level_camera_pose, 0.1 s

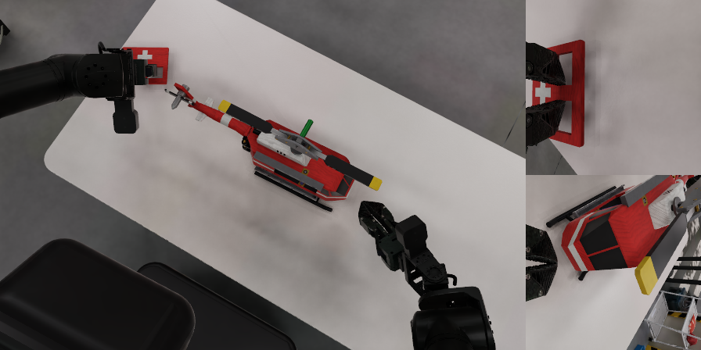R 228 1110 229, -37 57 73, 89 0 46, 0. L -291 1139 576, 0 88 48, -100 -1 0, 18. Camera 1179, 0 97 26, 100 0 0
R557778307463557573589500546000 L427785394500588548400499500018

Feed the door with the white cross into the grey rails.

R557778307463557573589500546001 L428780395500587549400500500000
